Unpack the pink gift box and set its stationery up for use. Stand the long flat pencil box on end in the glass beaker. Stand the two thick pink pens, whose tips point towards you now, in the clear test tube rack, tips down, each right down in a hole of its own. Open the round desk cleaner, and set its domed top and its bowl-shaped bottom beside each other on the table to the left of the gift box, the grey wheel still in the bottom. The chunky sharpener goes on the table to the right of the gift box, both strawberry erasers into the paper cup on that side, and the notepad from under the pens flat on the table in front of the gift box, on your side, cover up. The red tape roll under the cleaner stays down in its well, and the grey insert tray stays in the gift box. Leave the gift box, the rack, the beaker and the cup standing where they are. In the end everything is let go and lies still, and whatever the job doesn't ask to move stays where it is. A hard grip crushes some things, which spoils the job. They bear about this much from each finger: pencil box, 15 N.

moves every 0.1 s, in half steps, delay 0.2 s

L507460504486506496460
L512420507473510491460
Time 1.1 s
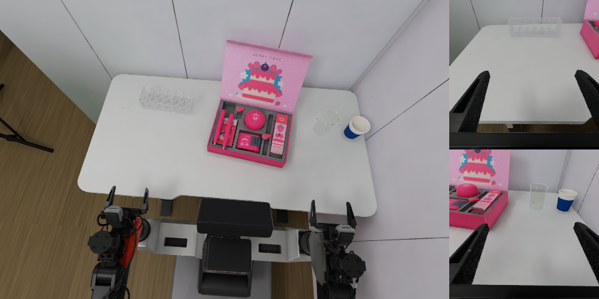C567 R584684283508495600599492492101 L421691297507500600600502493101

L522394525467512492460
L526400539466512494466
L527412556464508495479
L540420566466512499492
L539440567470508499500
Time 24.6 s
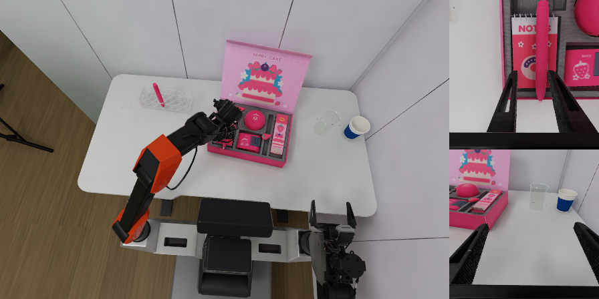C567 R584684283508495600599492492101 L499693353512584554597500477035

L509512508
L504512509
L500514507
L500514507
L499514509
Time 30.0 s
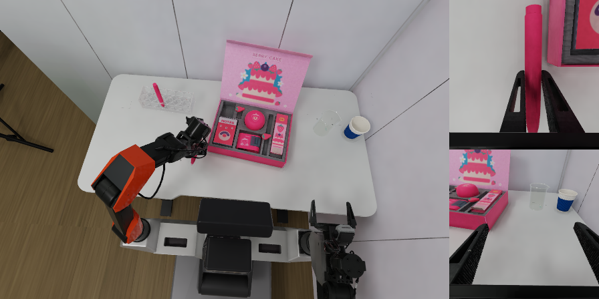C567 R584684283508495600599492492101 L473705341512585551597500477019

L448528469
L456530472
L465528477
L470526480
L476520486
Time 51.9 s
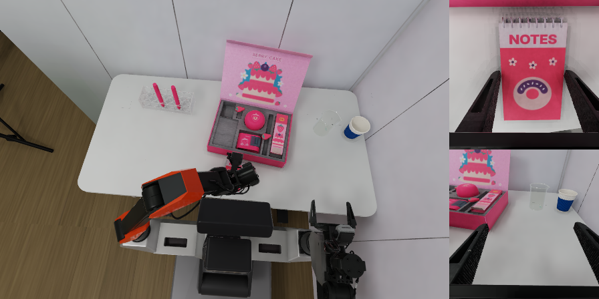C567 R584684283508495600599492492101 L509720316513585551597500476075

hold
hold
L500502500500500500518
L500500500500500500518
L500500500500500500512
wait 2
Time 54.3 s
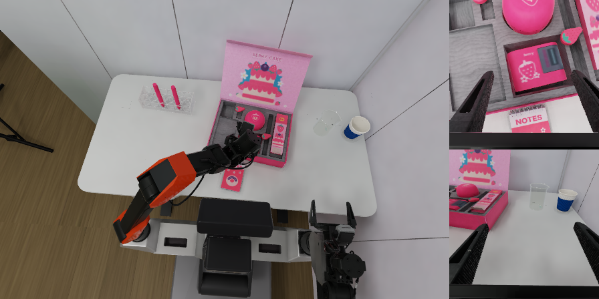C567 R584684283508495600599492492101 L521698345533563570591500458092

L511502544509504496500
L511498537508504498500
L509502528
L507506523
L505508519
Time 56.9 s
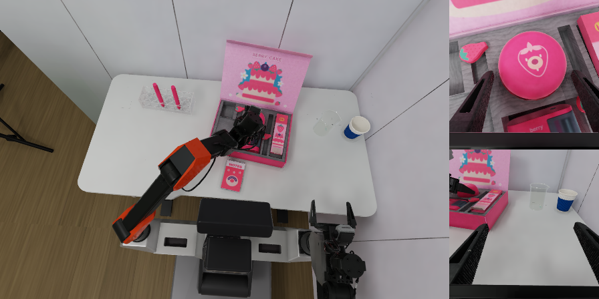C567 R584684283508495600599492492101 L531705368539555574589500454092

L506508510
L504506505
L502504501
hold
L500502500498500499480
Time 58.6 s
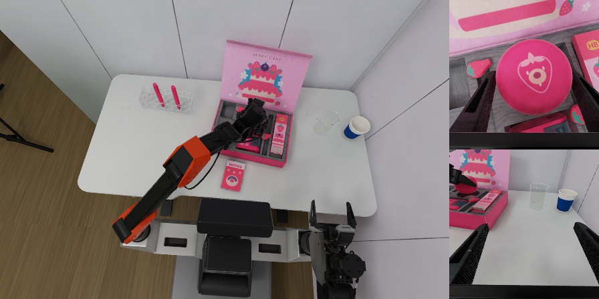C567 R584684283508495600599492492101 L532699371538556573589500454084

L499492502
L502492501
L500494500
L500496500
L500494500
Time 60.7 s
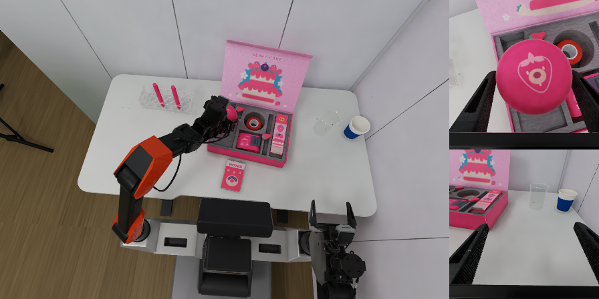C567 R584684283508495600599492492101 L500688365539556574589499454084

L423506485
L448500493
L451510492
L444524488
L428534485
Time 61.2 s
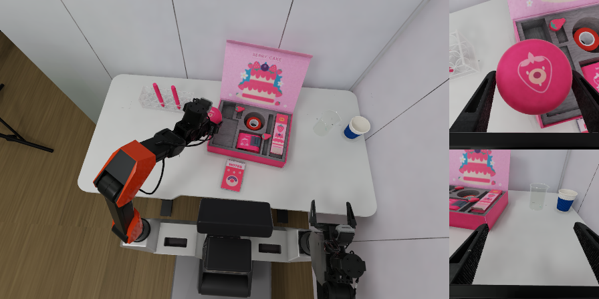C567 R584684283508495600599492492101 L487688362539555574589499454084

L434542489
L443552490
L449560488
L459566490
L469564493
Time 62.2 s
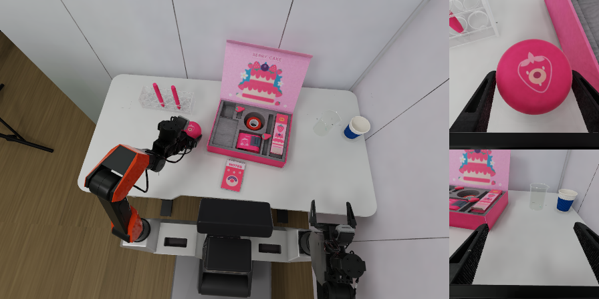C567 R584684283508495600599492492101 L467708358539555574589499454084

L498530496
L498524499
L498522499
L498522499
L498524499
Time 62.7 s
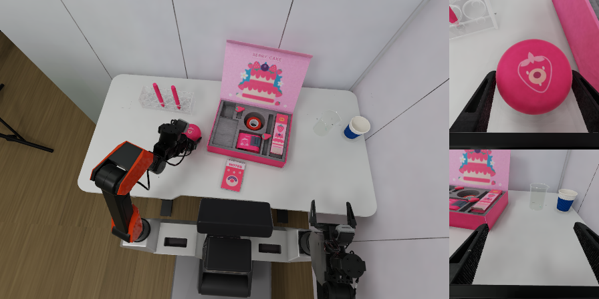C567 R584684283508495600599492492101 L466713358539554574589499454084

L498518499
L498512499
L500506500
L500506500
L500506500
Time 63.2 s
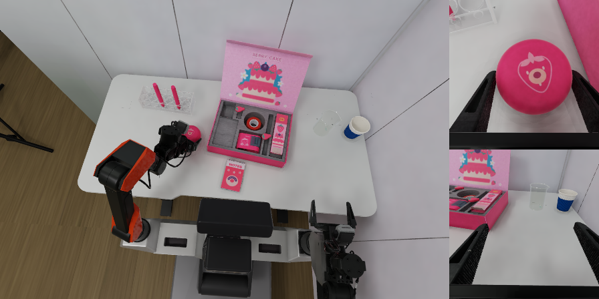C567 R584684283508495600599492492101 L466716358539555574589499454084

L500506500
L500504500
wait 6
L500502500500500500514
L498502499500500500512
L500502500500500500508
hold
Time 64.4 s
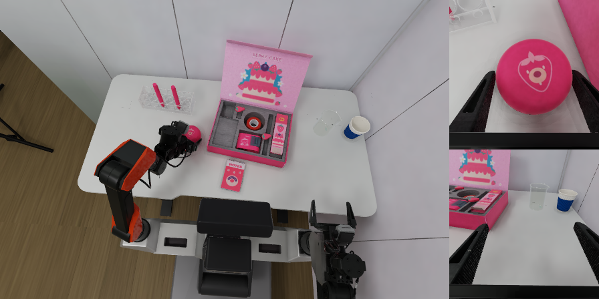C567 R584684283508495600599492492101 L466717358539555574589499454091

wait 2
L501494498
L501488498
L500484500
L501476503
L502476501
L501476503
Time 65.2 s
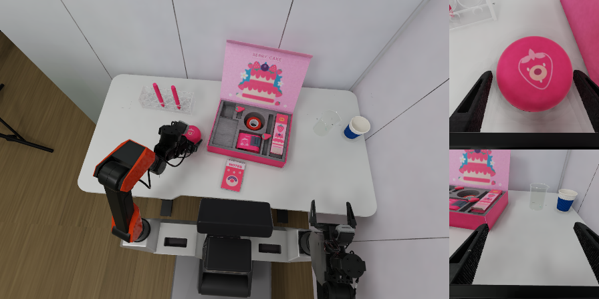C567 R584684283508495600599492492101 L465716358538556573589499454095

L502482504
L502488504
L502494501503500499476
L502494501503500499476
L502494501501500498487
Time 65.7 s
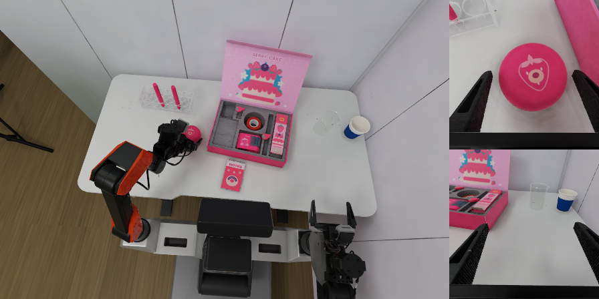C567 R584684283508495600599492492101 L466714358539556573589499454090

L500496500500500500490
L500496500500500500490
L502496501501500498490
L501490503
L500484500
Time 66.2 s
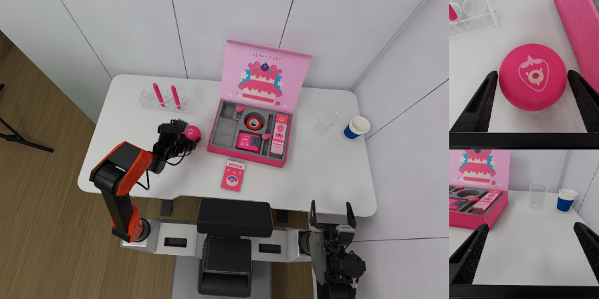C567 R584684283508495600599492492101 L466713358539556573589499454082

L500468500
L499458502
L501468503
L501486503
hold
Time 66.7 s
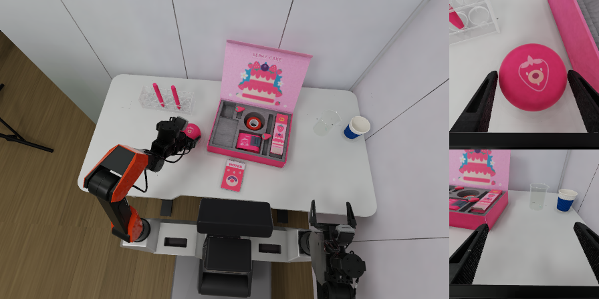C567 R584684283508495600599492492101 L466708358539555574589499454082

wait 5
L470494503500494500490
L440488507500486500490
L437484505502486501490
L436490502502486501490
L429498502500484500490
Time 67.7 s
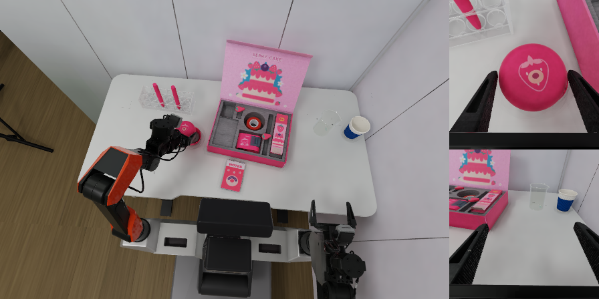C567 R584684283508495600599492492101 L459705359535555576591499459082

L445502502499488502490
L452514502500488500490
L450526503500486500490
L462526498497488501490
L476534497497492501490
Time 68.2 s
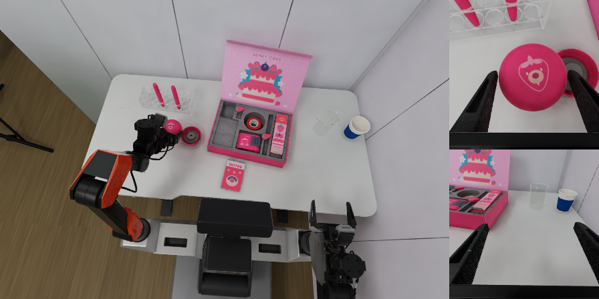C567 R584684283508495600599492492101 L446705360526554580595500469082

L481538500500492500490
L479546497497492501490
L484536495496494500490
L490528497
L496524500
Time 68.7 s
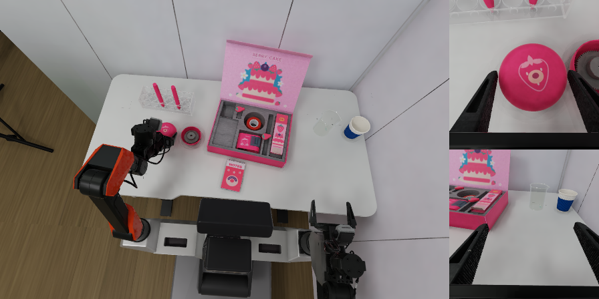C567 R584684283508495600599492492101 L440713360521554581597500475082

L497524498
L497522498497496501490
L497520498
L499520497
L499522495
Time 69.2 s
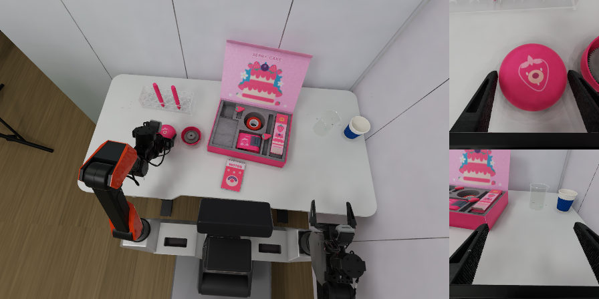C567 R584684283508495600599492492101 L439717361519554582597499478082

L500514496
L500510496
L499504497
L499504497
L501504498
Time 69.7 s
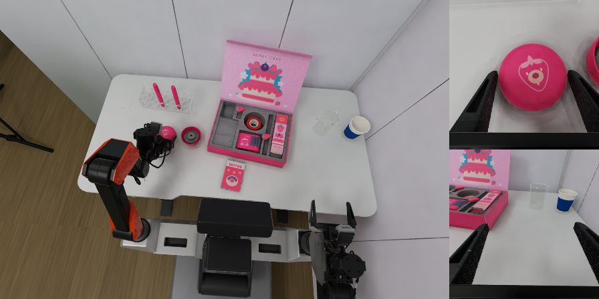C567 R584684283508495600599492492101 L439720361519555582598499478082

L501504498
hold
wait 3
R494474503485494494460 L500500500500500500514
R485448505471488485460 L500500500500500500514
R482428515468484483460 L497482485500500500509
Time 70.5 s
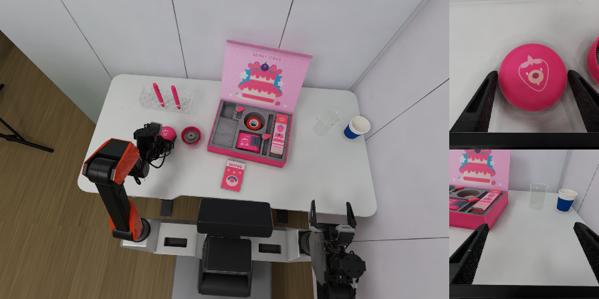C567 R584684283507497600599491492093 L439720360519555581598499478084

R482430522467484485473 L493464468
R480438534467482485486 L490446457
R482438543468482483500 L490442454
R481446552468482483500 L488446449
R478450557469480486500 L488444446
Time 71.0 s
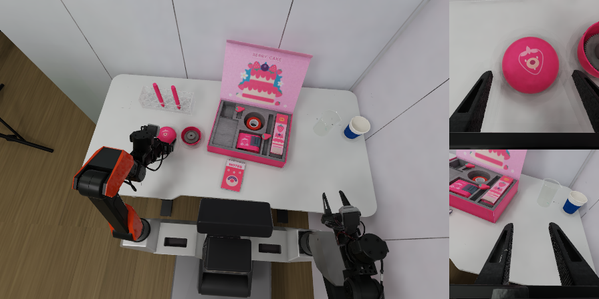C567 R580669288496524597597476510041 L437714354518556581598499478094

R475462562469478486500 L486446445
R479468567471480485500 L487444443
R485480549480488491500 L489460459
R482486550481488493500 L495476485
R475488557478482490500 L498494499
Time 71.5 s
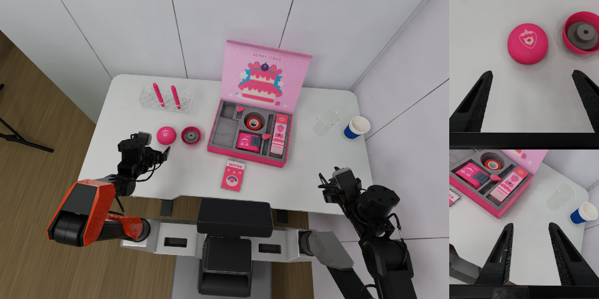C567 R575660301485549586589469533041 L434703341518556581598499479094

R482492554482484492500
R479502555479484492500
R474502559478482490500
R474504559482484492500
R474516556481484493500
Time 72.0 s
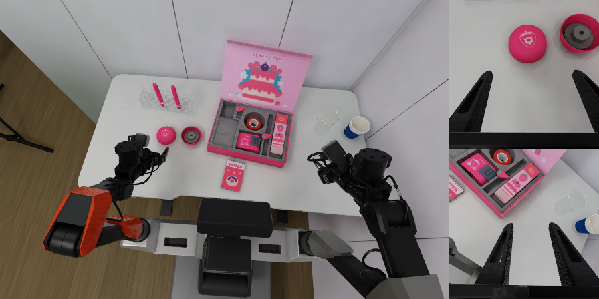C567 R570658314479564574581469550041 L434701339518555581598499479094

R470518559481482493500
R473518558481482493500
R472528555481482493500
R469532556481482493500
R467534555481482493500
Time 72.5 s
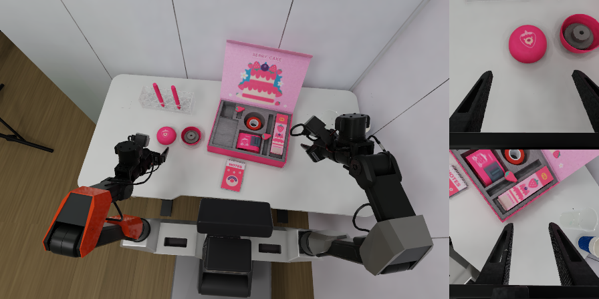C567 R564662328474577558571474566041 L434701339518555581598499478094

R467542552480482495500
R466548550480482495500
R466550550481482493500
R477532531488488497500
R478536526489488498500
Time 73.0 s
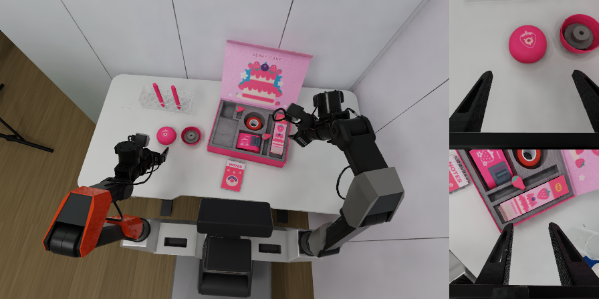C567 R557672340471587540558483580041 L434701339518555581598499478094

R475542527488486497500
R467558536481482496500
R476548525486488496500
R479546520488490497500
R479540516489488498500
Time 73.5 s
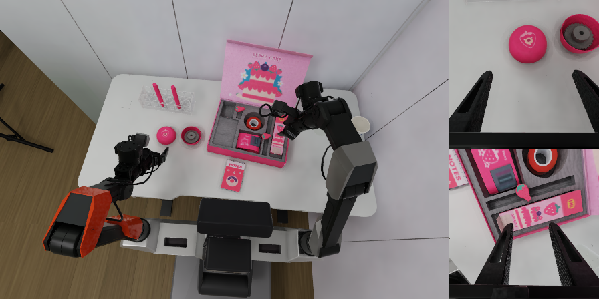C567 R551683347470592525548491588041 L434701339518555581598499478094

R476544516489488498500
R480544514489490498500
R482532510491492499500
R491516507496494500500
R492514505
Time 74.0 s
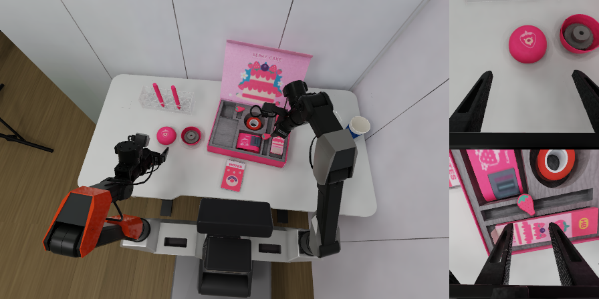C567 R547693351470594514540499592041 L434701339518555581598499478094

R492514502
R491516499
R492516498
R493514500
R493514500
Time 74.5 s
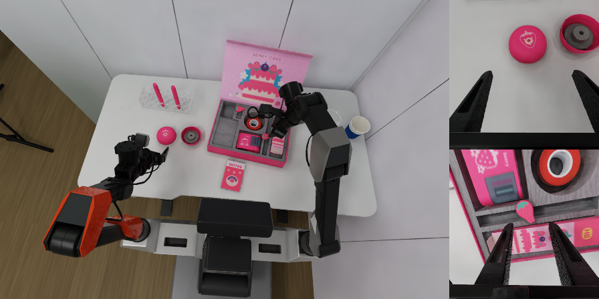C567 R545697352470595513538500593041 L434701339518555581598499478094

R494512499
R497508498
hold
hold
hold
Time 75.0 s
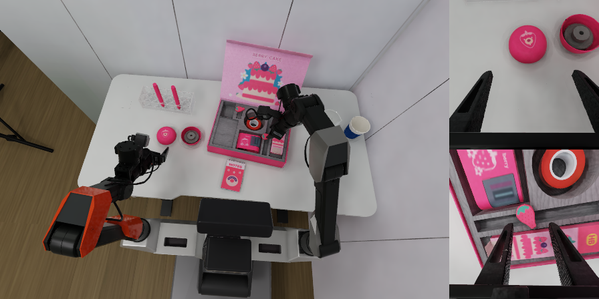C567 R544700352470595512538500593041 L434701339518555581598499478094

R493512496
R488526493
R487532490
R490530494498502499500
R494524499
R496518500
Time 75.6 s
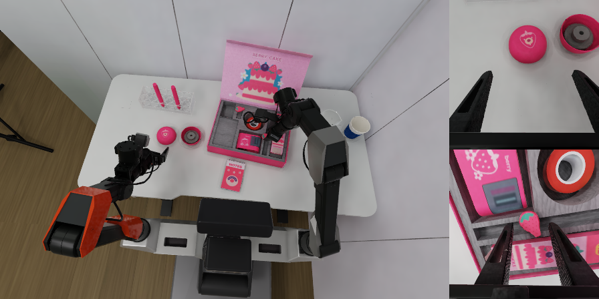C567 R542704352470594513538500592041 L434701339518555581598499478094

R498512499
R500508500
R500504500
hold
R500502500500500500475
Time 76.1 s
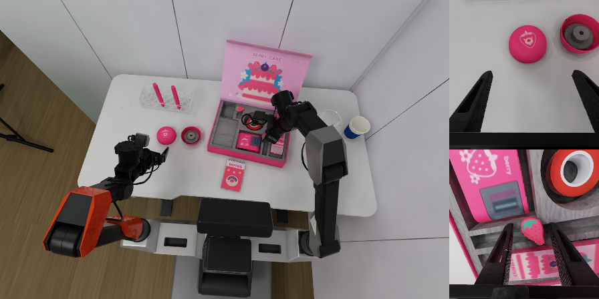C567 R541707351470594513539500592041 L434701339518555581598499478094

R500502500500500500475
R500502500500500500487
R500500500500500500491
R500500500500500500491
R500500500500500500491
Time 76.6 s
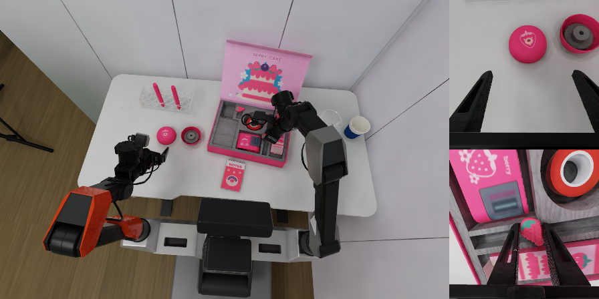C567 R541707352470594513539500592026 L434701339518555581598499478094

R500490500
R500480500
R500464500
R501452503
R500466504
R499486506
hold
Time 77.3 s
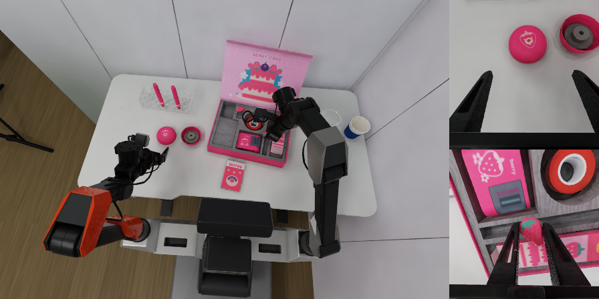C567 R541701351470594512539500592026 L434701339518555581598499478094

hold
hold
hold
hold
hold
hold
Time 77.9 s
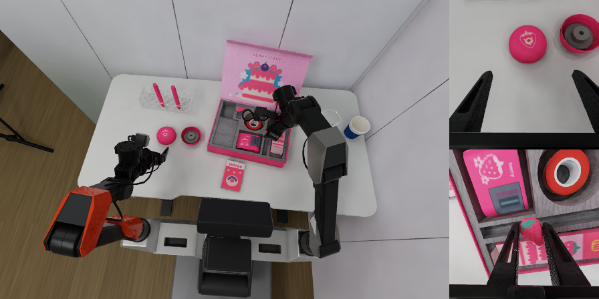C567 R541700351470594513539500592026 L434701339518555581598499478094

R530494504501512498490
R560488505501524498490
R567484505503526499490
R569482506504526500490
R570484504503528499490
R563486503501526498490
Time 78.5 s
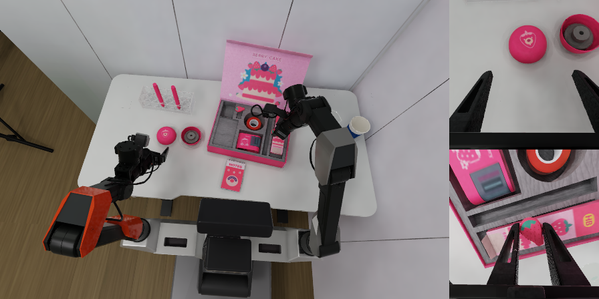C567 R551698352472595518551499586026 L434701339518555581598499478094

R567486505504526498490
R571486505504528498490
R565486504503526499490
R567486505503526499490
R571486505504528498490
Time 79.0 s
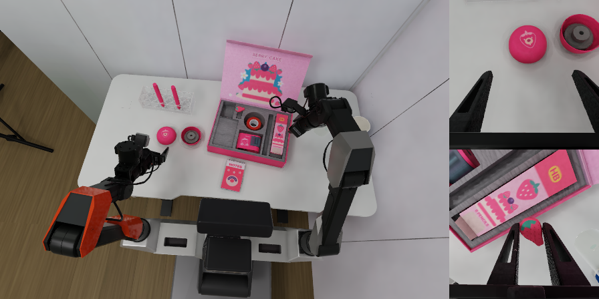C567 R567695354479594525569496572026 L434701339518555581598499478094

R565486504504526498490
R565486504503526499490
R571488505503528499490
R566488506504526498490
R566490506504526498490
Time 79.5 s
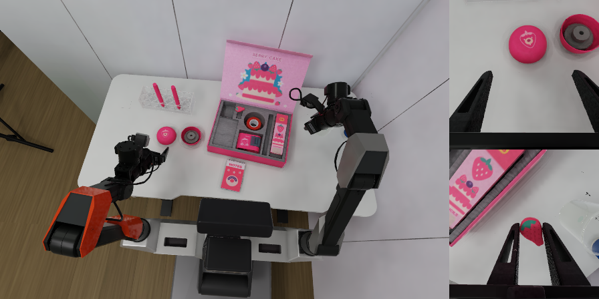C567 R582692355486594531584494555026 L434701339518555581598499478094

R570490507504528500490
R564494505503524499490
R570496504501526498490
R571498505503528499490
R565498508503526499490
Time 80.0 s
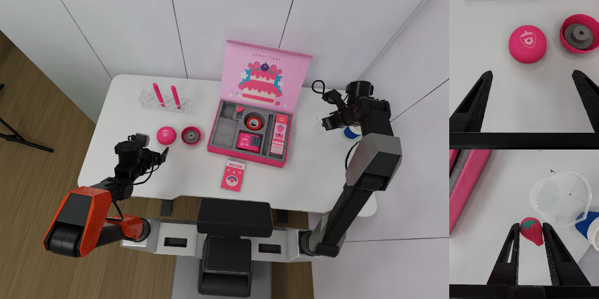C567 R599690357495593536594492534026 L434701339518555581598499478094

R569500506504526498490
R572502508504528498490
R566504506503526499490
R568506507503526499490
R566510506501526498490
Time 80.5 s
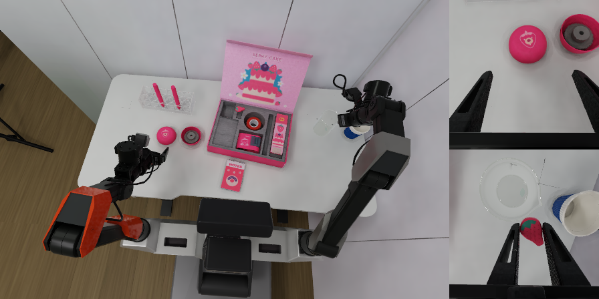C567 R615690358505592538599490512026 L434701339518555581598499478094

R562510504501524498490
R538506502503514499490
R530504501503512499490
R530502504503512499490
R531506502501512498490
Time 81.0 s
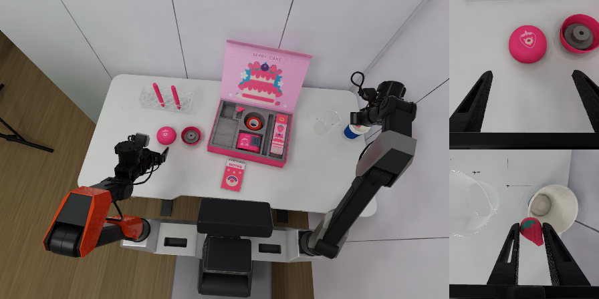C567 R628692360512592537599489494026 L434701339518555581598499478094

R530508501500510500490
R522506502500508500490
R520504502503508499490
R516504500501508498490
R517504499500508500490
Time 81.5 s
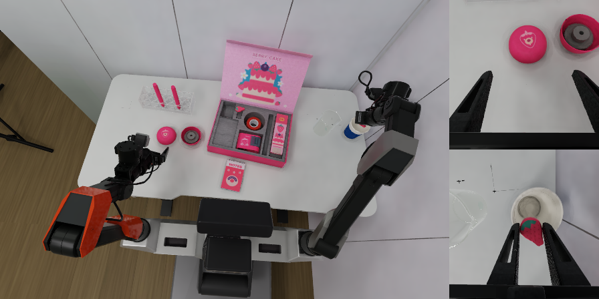C567 R634693360516591537598489485026 L434701339518555581598499478094

R516504500500506500490
R513502501
R507500500
R503500499
hold
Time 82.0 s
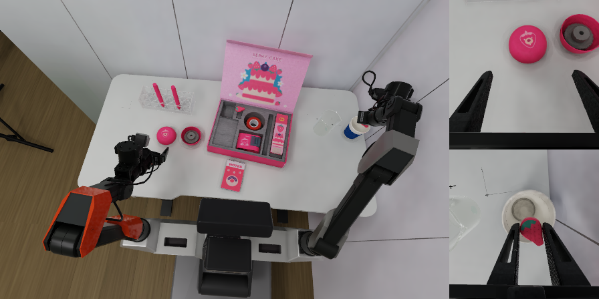C567 R637694361518591537598488481026 L434701339518555581598499478094

hold
hold
hold
hold
hold
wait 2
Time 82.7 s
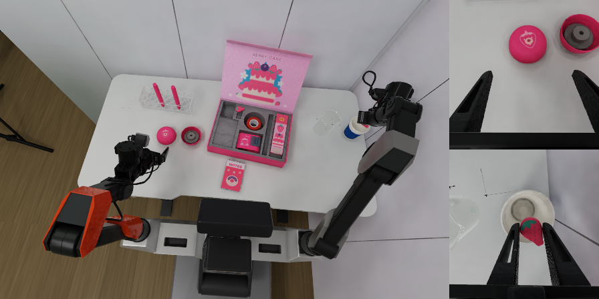C567 R637694361518591537597488481026 L434701339518555581598499478094

R502514504499502502490
R503530506495502504490
R505544508492500505490
R504552509491498504490
R504546509492498505490
R504536509
R505530508496500502490
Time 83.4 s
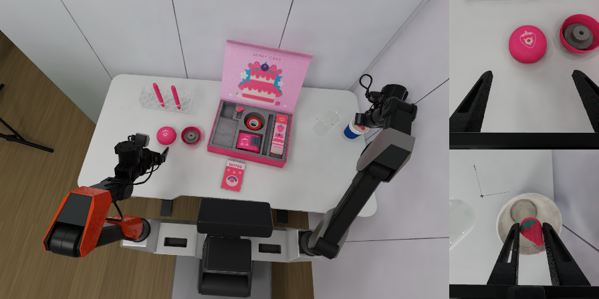C567 R638702362516593532598490480026 L434701339518555581598499478094

R500518504
R500516504
R500516504497498501490
R500516504
R499520506496498502490
